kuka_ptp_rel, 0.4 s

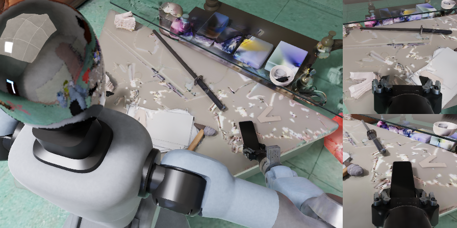R joints -45 14 -37 85 68 13 -5, 439 -412 37, 70 29 -65, 39 -92 0, 67. L joints -4 -10 67 -115 -74 19 -6, 457 238 170, 55 -38 -74, -57 -82 0, 80. Camera -194 -249 1163, 51 16 -84, 29 -96 0

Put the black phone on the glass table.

R: PTP_REL {A1 0.13, A2 -1.76, A3 0.34, A4 2.11, A5 0.63, A6 -0.64, A7 0.27}
R: GRIP(25.3)
L: GRIP(80.0)
